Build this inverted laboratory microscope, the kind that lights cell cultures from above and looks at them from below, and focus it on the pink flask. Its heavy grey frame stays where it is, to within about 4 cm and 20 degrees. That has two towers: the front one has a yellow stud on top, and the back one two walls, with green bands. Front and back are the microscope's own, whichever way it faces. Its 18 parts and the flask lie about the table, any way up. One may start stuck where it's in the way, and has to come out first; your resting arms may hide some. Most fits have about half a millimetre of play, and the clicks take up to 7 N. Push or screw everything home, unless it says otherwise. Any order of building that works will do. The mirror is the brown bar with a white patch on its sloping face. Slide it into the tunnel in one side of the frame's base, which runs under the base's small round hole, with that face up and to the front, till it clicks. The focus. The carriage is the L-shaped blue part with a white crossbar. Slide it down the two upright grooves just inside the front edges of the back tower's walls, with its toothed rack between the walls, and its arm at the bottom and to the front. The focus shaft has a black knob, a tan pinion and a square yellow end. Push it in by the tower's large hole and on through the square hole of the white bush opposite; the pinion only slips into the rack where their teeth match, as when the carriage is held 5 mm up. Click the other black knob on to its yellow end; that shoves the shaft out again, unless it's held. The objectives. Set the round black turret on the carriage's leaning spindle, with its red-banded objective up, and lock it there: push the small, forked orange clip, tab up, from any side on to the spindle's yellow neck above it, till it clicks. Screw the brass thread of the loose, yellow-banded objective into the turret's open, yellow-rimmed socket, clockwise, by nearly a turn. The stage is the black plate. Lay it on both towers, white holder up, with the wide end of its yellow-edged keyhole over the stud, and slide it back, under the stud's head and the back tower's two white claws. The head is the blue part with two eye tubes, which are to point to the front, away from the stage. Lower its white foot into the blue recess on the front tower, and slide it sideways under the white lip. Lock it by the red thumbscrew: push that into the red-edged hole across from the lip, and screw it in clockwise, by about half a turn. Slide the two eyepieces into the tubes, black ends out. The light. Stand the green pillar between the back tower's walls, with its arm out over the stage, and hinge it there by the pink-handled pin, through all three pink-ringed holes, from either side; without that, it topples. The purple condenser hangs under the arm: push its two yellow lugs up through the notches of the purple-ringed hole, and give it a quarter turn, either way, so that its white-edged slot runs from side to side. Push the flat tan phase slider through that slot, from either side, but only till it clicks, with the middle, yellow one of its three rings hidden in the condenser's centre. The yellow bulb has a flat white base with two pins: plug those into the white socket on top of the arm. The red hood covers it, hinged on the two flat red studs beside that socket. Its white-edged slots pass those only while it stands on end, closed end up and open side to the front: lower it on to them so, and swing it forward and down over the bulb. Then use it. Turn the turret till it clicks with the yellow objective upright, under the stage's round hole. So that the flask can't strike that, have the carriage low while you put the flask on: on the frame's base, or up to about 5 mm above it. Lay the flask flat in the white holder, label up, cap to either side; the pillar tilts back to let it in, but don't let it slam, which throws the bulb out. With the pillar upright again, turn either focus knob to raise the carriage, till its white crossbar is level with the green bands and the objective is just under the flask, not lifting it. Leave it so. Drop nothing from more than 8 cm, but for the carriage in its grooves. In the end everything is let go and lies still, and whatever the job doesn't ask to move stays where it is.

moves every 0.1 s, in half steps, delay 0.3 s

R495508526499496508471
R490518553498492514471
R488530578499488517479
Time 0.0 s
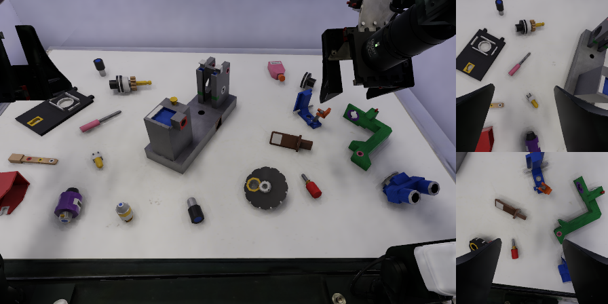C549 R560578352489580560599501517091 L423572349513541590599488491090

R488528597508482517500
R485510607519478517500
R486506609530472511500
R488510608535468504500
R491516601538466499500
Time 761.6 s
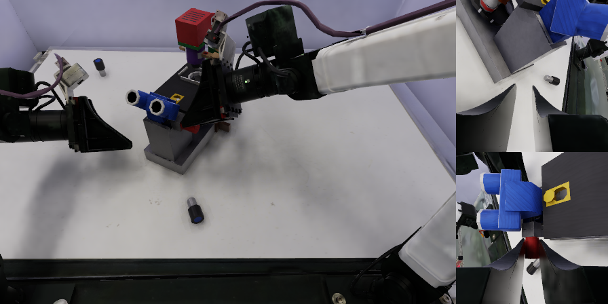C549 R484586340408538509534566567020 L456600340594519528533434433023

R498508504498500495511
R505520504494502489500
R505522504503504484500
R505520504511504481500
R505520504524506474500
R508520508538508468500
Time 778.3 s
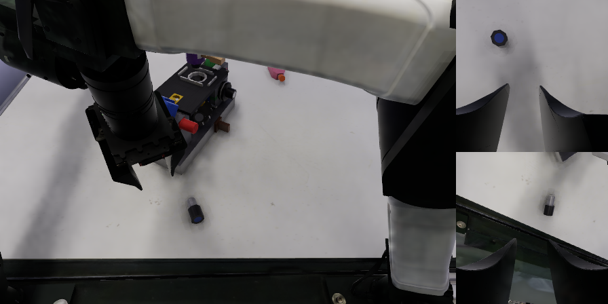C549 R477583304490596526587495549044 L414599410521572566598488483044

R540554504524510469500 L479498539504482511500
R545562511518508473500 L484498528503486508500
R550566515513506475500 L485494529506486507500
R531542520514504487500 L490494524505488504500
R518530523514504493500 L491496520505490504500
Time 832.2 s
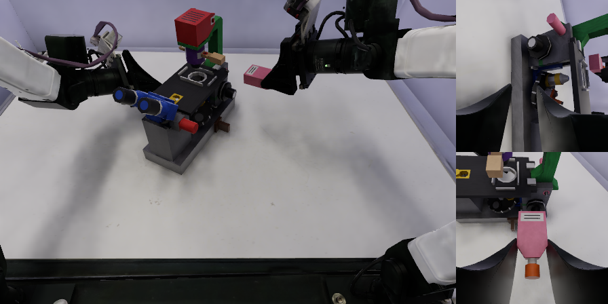C549 R523579368419535547548494588041 L465601384577527558552420470037

R454502495487500499490
R454498506490500498490
R463498510492500499490
R468496514
R470498513
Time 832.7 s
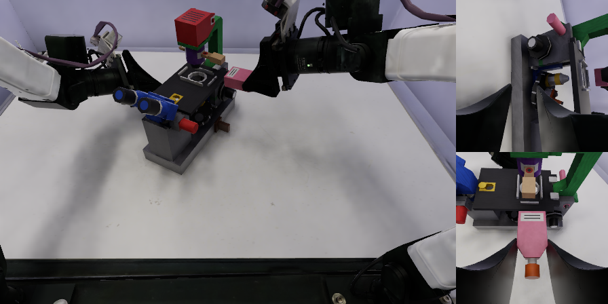C549 R513578363417536543545497589041 L465601384577527558552420470037

R470494515
R468492514
R470492515
R471490516
R471488516
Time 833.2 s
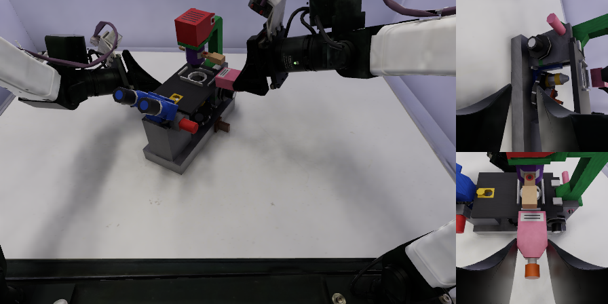C549 R509579364418538543546500589041 L465601384577527558552420470037

R472488514
R476488511
R479486508
R482488505
R484488506
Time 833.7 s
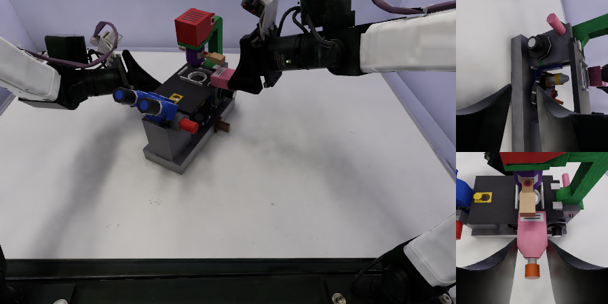C549 R507580366418538543546500589041 L465601384577527558552420470037

R482486505
R482488505
R486490503
R492496499
R499502497
R502504496
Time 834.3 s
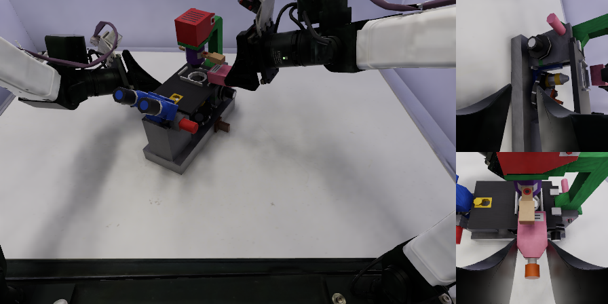C549 R505578367418537543546499589041 L465601384577527558552420470037

R500506496
R500506496
R502506496
R502504496
hold
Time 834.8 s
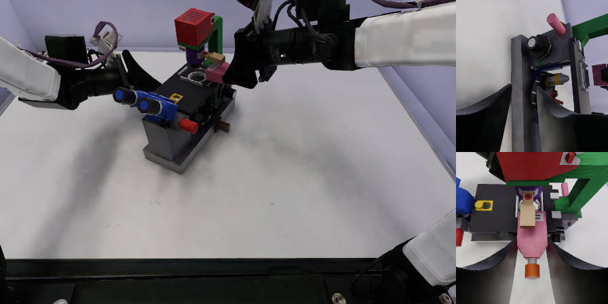C549 R504577368417537543545499589041 L465601384577527558552420470037

hold
hold
hold
R496500500
R491500501
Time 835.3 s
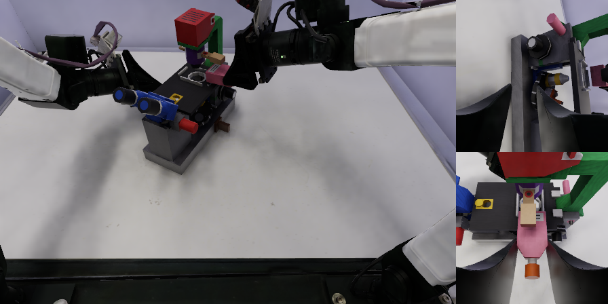C549 R504578367418538542545500589041 L465601384577527558552420470037

R488500502
R486500503
R484498506
R487498510
R489496510
R491498511
R500500500500500500490
hold
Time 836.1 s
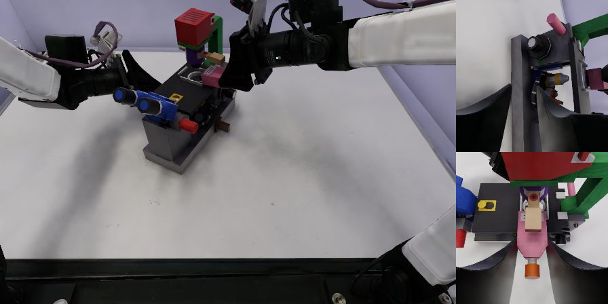C549 R502579367417539540544501590041 L465601384577527558552420470037

R502500501
R500500500
R501496503
R502494505503502499490
R503494508
R504492511504504500490
R502494510
R500496511
R497496512
R495496511
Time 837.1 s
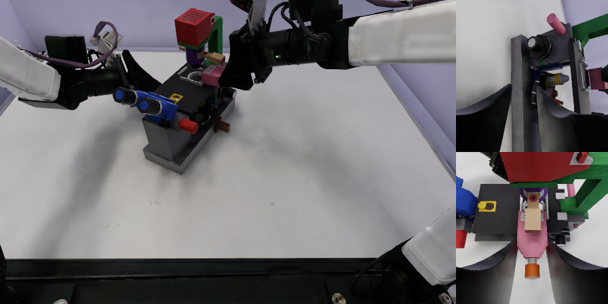C549 R502579367417539540544501590041 L465601384577527558552420470037

R493496510503502499490
R493496510
R496496509
R499500508
R500502504
R499500506
R500500504
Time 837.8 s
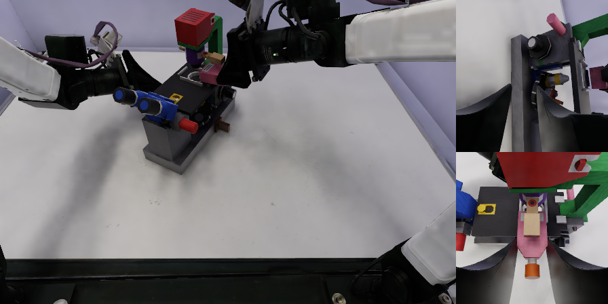C549 R501578368417538540544501590041 L465601384577527558552420470037

R500500504
R500500504
R500500504
hold
hold
R499496502
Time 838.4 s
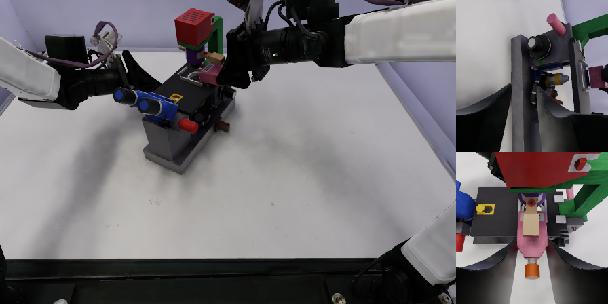C549 R501579368417539541545500590041 L465601384577527558552420470037

R499496502
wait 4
R500500500
R500502500
R500504500
R498506499
R498506499
R500508500498500499490
R501508498
R501508498
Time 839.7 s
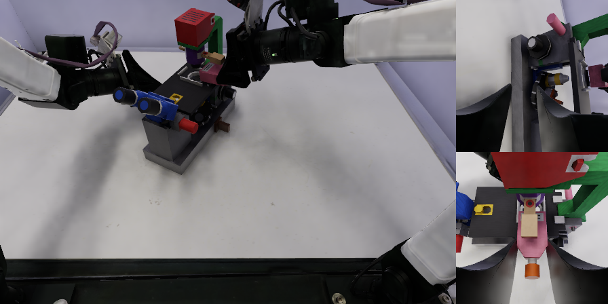C549 R501578369418539542545500589041 L465601384577527558552420470037

R501506498
R501504498
R499504497
R501504498
R501504498
R501504498
R501504498
R501504498
R501504498
R501504498
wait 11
R499502497
R499502497
R497502497
R499502497
hold
hold
